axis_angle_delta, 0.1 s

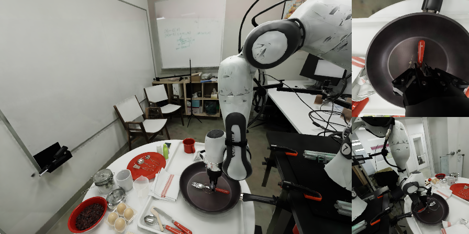R 439 -39 37, -3 -3 -100, 3 100 -3, 15. Camera 400 492 712, 33 -83 -44, -94 -33 -8

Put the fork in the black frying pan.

position: 0.8 0.7 -0.9; rotation: 0.59 -0.55 0.60 2.5; gripper: 0.0
